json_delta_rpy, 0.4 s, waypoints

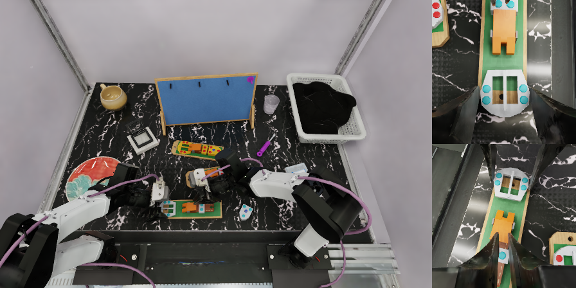R 169 29 72, -24 87 -44, 96 27 0, 8. L 157 132 36, 3 -83 -56, -100 -5 3, 61. Camera -124 -21 889, 54 -2 -84, 0 -100 2

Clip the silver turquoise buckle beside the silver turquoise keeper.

{"right": {"position": {"x": -6.3, "y": 0.9, "z": -1.2}, "rotation": {"roll": 0.3, "pitch": 0.7, "yaw": 0.6}}, "left": {"position": {"x": -2.4, "y": -4.6, "z": 3.1}, "rotation": {"roll": -2.0, "pitch": -1.0, "yaw": -1.5}, "grip": 0.59}}
